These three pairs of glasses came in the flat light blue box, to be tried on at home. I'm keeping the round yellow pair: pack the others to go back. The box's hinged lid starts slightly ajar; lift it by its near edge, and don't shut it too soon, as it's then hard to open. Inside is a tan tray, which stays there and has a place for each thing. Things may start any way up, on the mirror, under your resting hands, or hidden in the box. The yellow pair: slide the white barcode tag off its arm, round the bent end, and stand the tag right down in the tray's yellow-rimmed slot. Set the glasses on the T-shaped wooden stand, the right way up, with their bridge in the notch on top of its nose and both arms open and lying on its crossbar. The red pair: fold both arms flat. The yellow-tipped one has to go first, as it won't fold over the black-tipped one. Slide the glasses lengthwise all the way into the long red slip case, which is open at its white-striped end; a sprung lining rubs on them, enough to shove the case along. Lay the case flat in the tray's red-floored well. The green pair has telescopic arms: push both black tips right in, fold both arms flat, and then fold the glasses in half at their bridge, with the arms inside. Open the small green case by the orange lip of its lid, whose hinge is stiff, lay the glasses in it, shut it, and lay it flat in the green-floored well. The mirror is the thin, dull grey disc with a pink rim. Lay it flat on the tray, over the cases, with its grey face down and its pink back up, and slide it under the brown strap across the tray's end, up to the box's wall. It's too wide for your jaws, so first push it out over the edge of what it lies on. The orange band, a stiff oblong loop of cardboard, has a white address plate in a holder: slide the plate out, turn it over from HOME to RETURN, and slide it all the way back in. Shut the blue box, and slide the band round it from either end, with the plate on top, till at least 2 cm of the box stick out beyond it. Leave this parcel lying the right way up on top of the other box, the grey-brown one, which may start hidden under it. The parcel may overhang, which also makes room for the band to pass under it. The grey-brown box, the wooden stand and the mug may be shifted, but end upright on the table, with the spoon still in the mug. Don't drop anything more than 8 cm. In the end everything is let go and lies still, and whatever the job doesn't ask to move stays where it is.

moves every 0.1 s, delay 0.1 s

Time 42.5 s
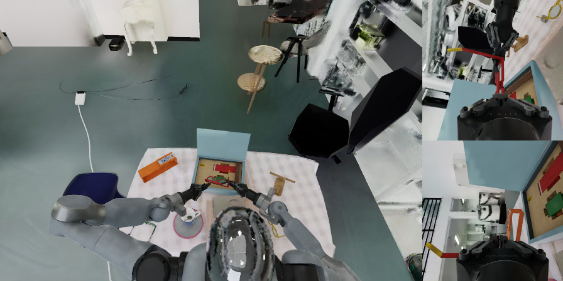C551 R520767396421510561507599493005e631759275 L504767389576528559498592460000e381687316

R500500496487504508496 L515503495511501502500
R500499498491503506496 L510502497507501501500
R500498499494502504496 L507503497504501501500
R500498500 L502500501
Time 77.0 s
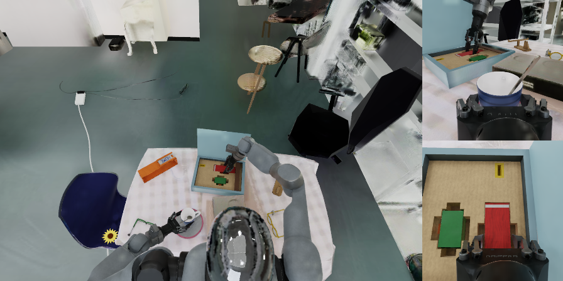C551 R521816437462592505512499599056e587712361 L475804361573534559562500422075e383727249

Re503504499 L501499500500500500460
L501499499500500500460
hold
R500485499 L496487502
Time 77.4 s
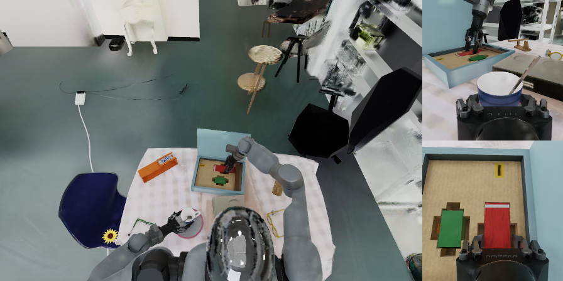C551 R521816437462593505511499599056e587712361 L476804361573534559562500422075e383727249

R500470499500499500500 L490476506500499500490
R498469498503490499505 L476480517502498500490e497491498
R497479494504483497505 L464492524501497499490e500500500
R497493488504478495511 L452501530501494500490
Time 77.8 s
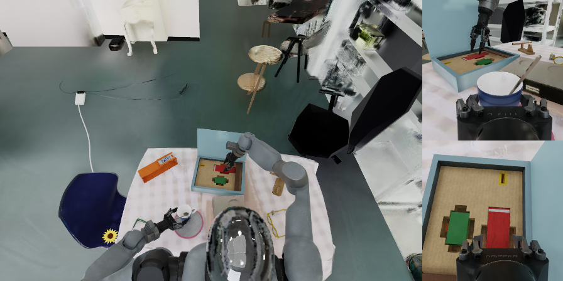C551 R522807435463593503502497600058e589707361 L468798365572534560564499423075e381723249

R496497488505474494509 L450501532501494501490
R495499487505473493513e489498502 L451501530501495501490
R496498488505474494509e490500502 L451500531501495501490
R491498486504474496512 L451501531501494500490
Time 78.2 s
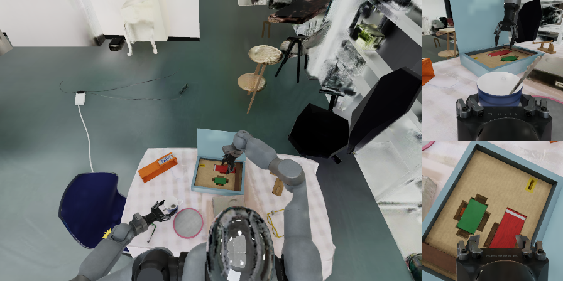C551 R523807431472596498469493595070e586704362 L451800376567535565570499428075e381724251

R493499486504473494508 L450500532501494500490
R494498487505473494506 L450501531501495501490
R495498487505473494500 L450501531501495501490e500512515
R496498487505473494500e497496501 L456501527501495501490e502513513
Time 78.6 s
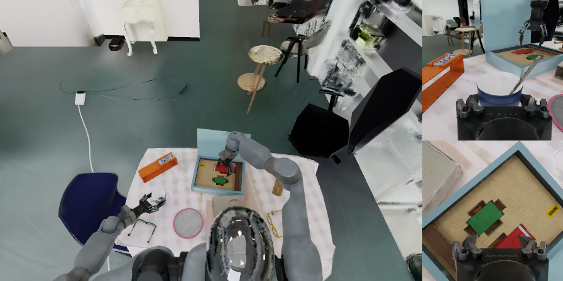C551 R521806425482598494431491572082e582701363 L430801390561535571576499435075e380727258

R495498486505473494500e498498500 L462501524501495500490
R492498484504474496500 L475500516501497500490
R493498485504473495500 L483498511
R495498488504476495500 L493497505
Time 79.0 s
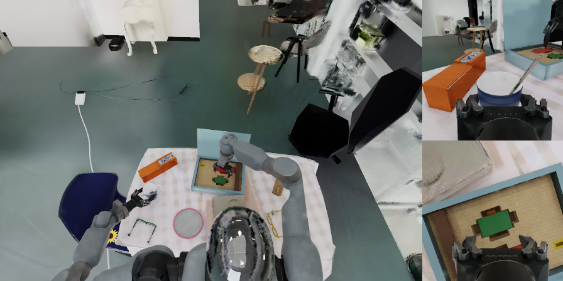C551 R520806421493600496408495539082e581700363 L417802398557535574579500439075e380731262

R495499488504479496500e500500500 L497496504
R498499492502486497500e503505500 L501495502
R495499493500492499500 L501495502
R498500497501496499500 L501495502
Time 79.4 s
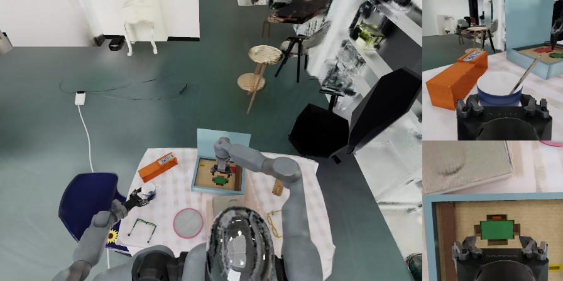C551 R519805418499600500401499515082e580698363 L415803398557535574580500439075e380732263

R497500498 L501495502
L501495502
L501495502
L501495502
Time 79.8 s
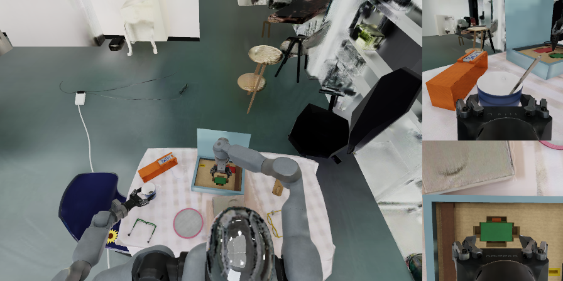C551 R518806418500600500401500511082e580699363 L415803399557535574579500439075e380731263

L501497501
hold
hold
hold
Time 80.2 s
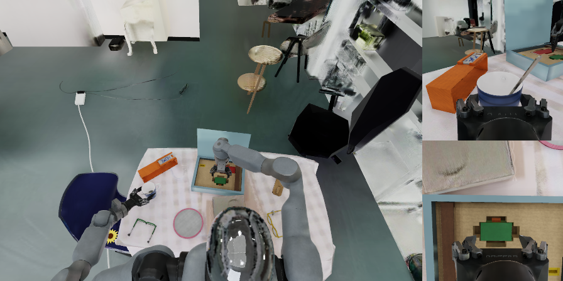C551 R518806418500600500401500511082e580699363 L415802399557534575579500439075e380731263

hold
R501506500 L500501500
R501513500 L500503500
R501517498 L499504500
R501518497 L499505500
R500517498499501500500e501521499 L499505500
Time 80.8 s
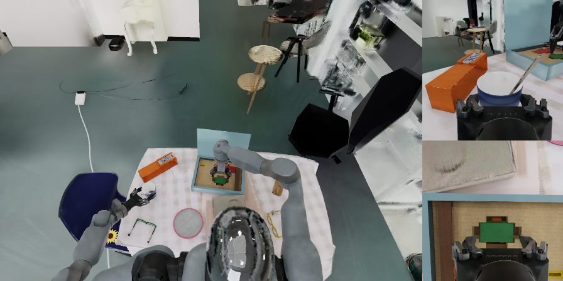C551 R518810418500600501401500511082e580701363 L416802399557534574579500439075e380732263

R501518498e501523498 L500505500
R498517497 L499505500
R500514498 L499505500
R499509498 L499505500
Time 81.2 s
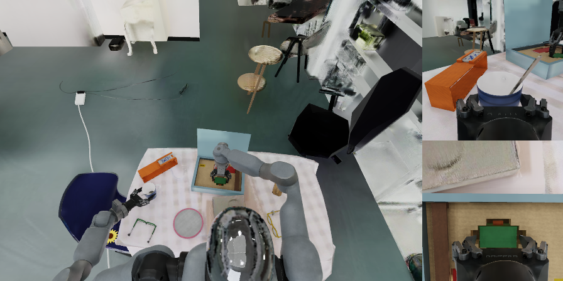C551 R519816418500600500401500512082e579707363 L415804399557534574579500439075e381733263

R500506498 L500505500
R500504499499500500460e501508499 L500504500499499500523
R500503499499500500460e502508499 L500502500499499500523
R499501498499500501460 L500501500500499500520
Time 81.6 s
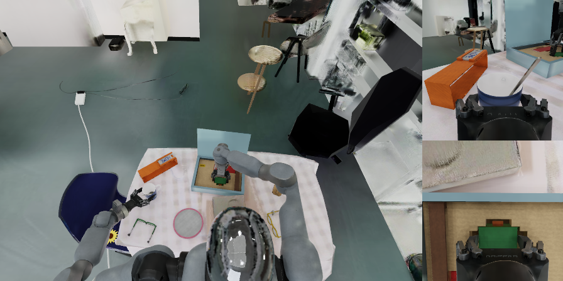C551 R519818418500600500401500512073e579709363 L416804399557534575579500439083e381733264

R500501498499500501460 L499505498499500500506
R500501498499500500460 L499505498
R499502498 L499505498
R499502498 L499505498
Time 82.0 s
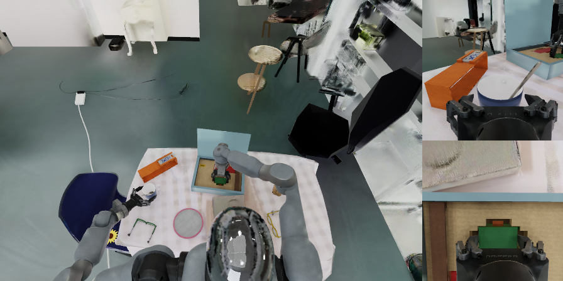C551 R519818418500600500401500512073e579710362 L416804400557534575579500439096e381733263

R499491497 L490499486
R499481497 L481494473
R499469499 L477493467
R499465500 L479492468
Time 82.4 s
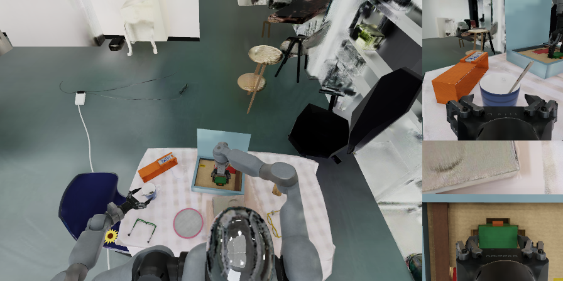C551 R519813417500600499401501512073e580708363 L411801393557533575579500439096e380729259

R499472486501508501490 L485492469499500501494
R499481472501515501490 L490493470499500500494
R499491454499520501490 L515497472498501500460
R499496448499524501490 L535499476498502501460
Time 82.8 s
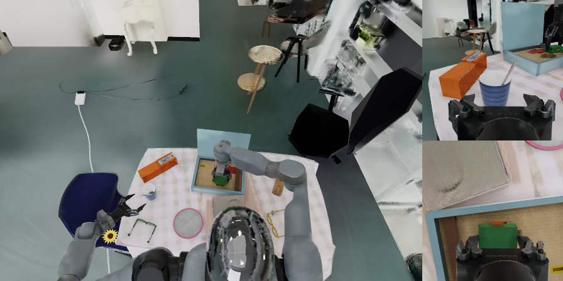C551 R519804410500600501404500529073e587702362 L406796382557534574579500439087e381723250

R500498443499525501490 L552499479499504500460e511500476
R499498443499525501490 L555500482499504500460e511503479
R499499447498522501490 L557501486498504500460
R499500452498519501490 L557502489498504500463
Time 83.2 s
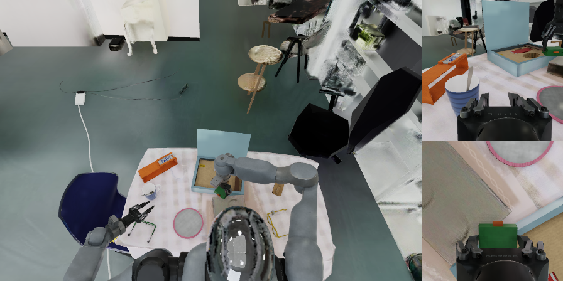C551 R519803389500600501423499564073e597702359 L425796374560536571576501435029e384722242

R499504466499514501490e507497498 L559504491498504500478
R498508476499508501490e502496500 L559506493498504500494
R502510490500503499490 L559504496499504501500
R500511494 L559504498499504501500e501514508
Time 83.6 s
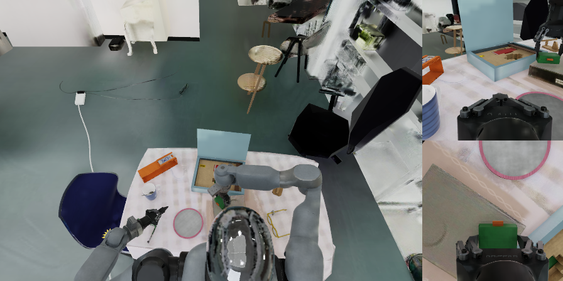C551 R518805377499600500436499577073e600702358 L448797371563538567573500431000e385723242

R500510497 L560504498498504500500e502518510
R500507498 L559503498499504500500
R500504499 L559504498499504500500
R500502499e498493501 L558505498498504500500
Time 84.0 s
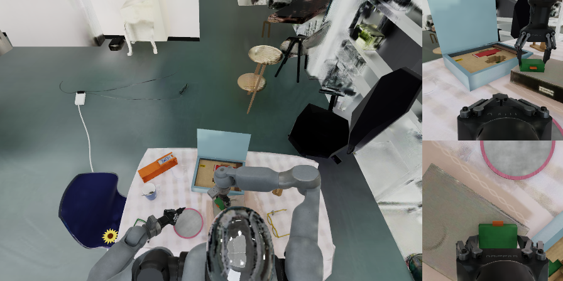C551 R518808376499600500436500577073e599704358 L469798370566539564569500428000e385729246

Re498492501 L558504498499504501500
L558503499499504501500
L552503499499503500500
L545502499499503500500e521534508
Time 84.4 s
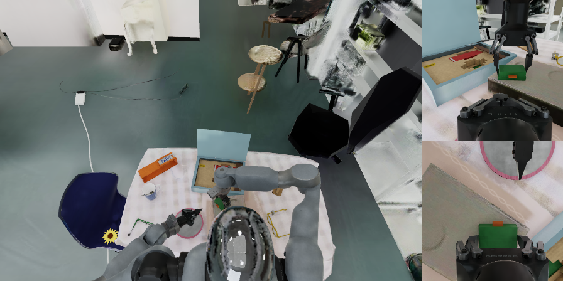C551 R518808376499600500436500577073e599702359 L495800369569542559565500424000e389742253

L531503498e517525505
L520501499
L508504500
Re499495501 L503503500
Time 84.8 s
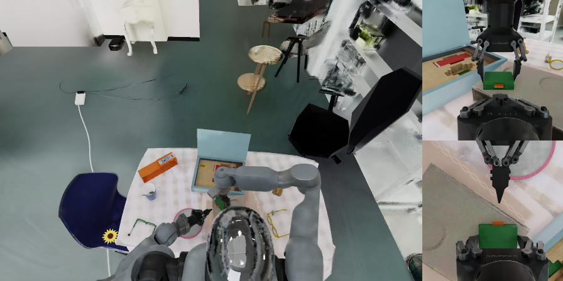C551 R518808376499600500436500577073e599702359 L506800369571542557563500422000e394751255

Re499495501 L500503500
L500504499
L500504499
L500504499
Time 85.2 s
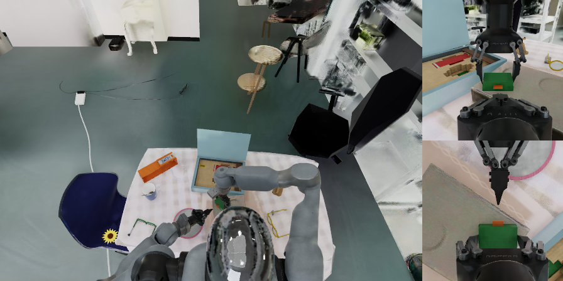C551 R518808376499600500436500577073e598701359 L506800369571542557563500422000e395751256

L500504499
L500504499
L499503500
hold
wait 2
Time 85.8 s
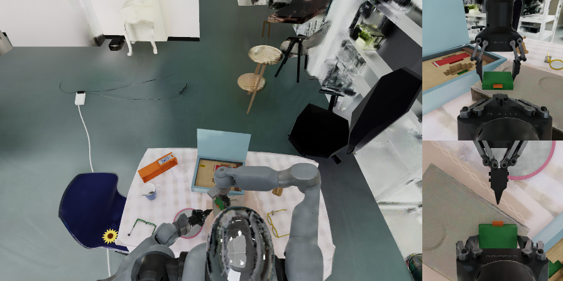C551 R518808376499600500436500577073e598700359 L506801369571542557563499422000e396752256

L509509508
L518518516
L513513512
L509508508
L511505509
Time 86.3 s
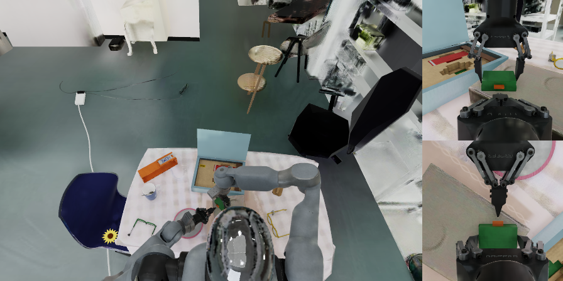C551 R518808376499600500436500577073e598700359 L511805373570542557563500422000e400758259

L508495506501501499500
L503486502
L503480503505500495500
L506479505508500491500
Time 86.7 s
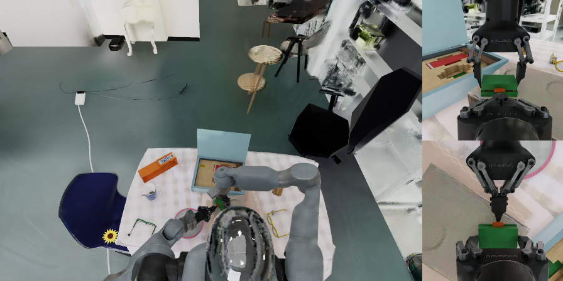C551 R518808376499600500436500577073e598700359 L514802375572540558563500422000e402761261

L506486504508500490500
Re498494501 L507487505508500490500
Re498494501 L508491506508500490500
L510493508508501490500
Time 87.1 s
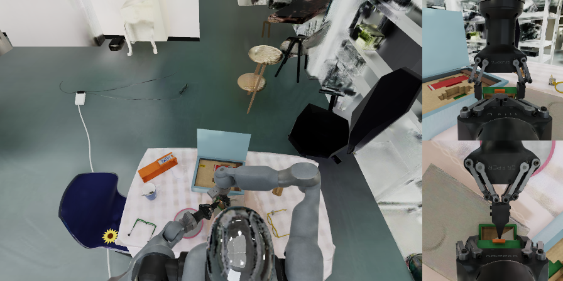C551 R518808376499600500436500577073e598700359 L517794378576520562563500422000e404762259

L511497509506501492500
L509499509504500495500e517513503
L508500506503500496500e515511501
L504500504502500498500
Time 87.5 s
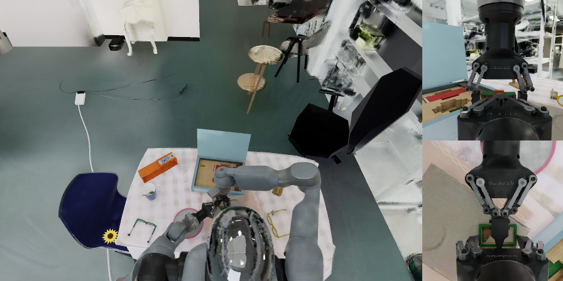C551 R518808376499600500436500577073e598699359 L521792381578507562562500422000e410767260

L504501504
L505500504
L506500504
L505501503
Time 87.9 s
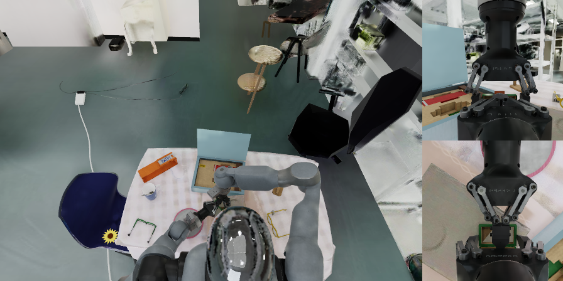C551 R518808376499600500436500577073e598699359 L523792383578505562562500422000e413769261

L505501503
Re498494501 L505501504
Re498494501 L503500502
hold
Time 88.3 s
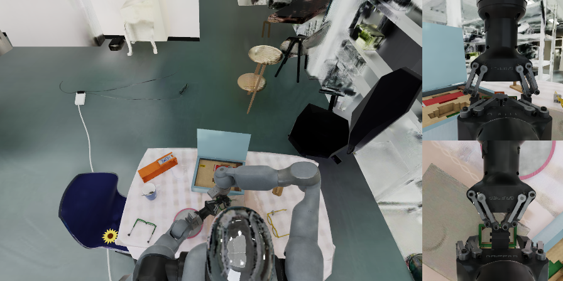C551 R518808376499600500436500577073e598698359 L525792384578505562562500422000e414770262

R500500500500500500516
R500500500500500500516
R500500500500500500514
R498499501500500501505
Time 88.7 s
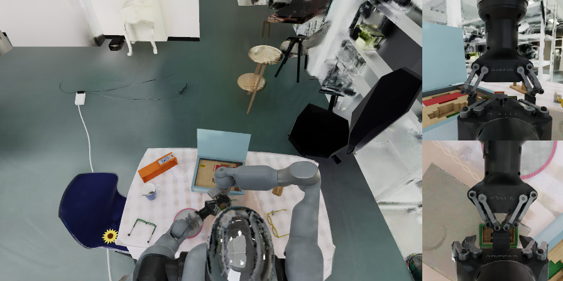C551 R519808375500600499436500577085e597698359 L525792384578505562562500422000e414770262

R498499501
hold
hold
hold
hold
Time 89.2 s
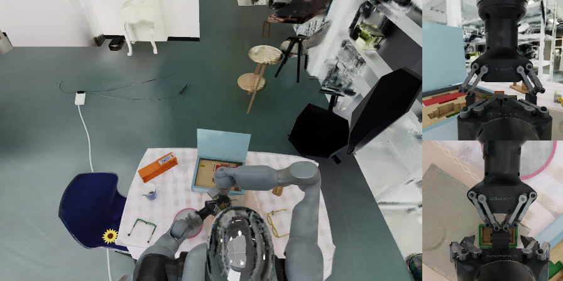C551 R518808375499600499436500577087e598697359 L525792384578506562562500422000e414770262

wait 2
R500479500 L485499488
R500459500 L470498475
R498448504501502502500 L461493473500502503514
R499450503501504503500 L461485477499504505509
